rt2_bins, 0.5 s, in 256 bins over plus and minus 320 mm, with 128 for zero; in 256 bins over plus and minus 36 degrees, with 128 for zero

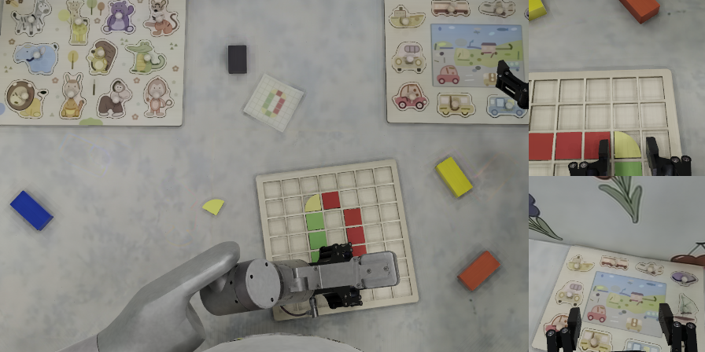R 463 -322 202, 80 23 -55, 27 -96 -1, 71. L 192 -116 34, 12 -65 -75, -98 -19 0, 33. Camera 146 19 1019, 19 1 -98, 4 -100 0

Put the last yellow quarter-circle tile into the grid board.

0 128 128 128 128 128 128 0 146 169 135 138 131 158 137
